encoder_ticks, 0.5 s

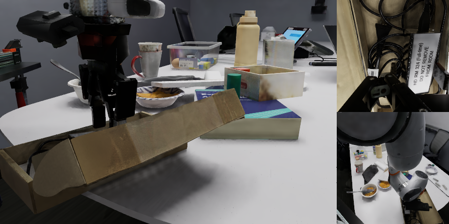R joints -40 36 9 -133 -14 165 -56, 426 -229 48, -3 4 -100, -58 81 5, 58. Camera 505 -665 210, 4 95 -30, 100 -4 0
1590,2452,2147,536,1889,3927,1407,58

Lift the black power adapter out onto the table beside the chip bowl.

1590,2441,2140,517,1877,3945,1408,57
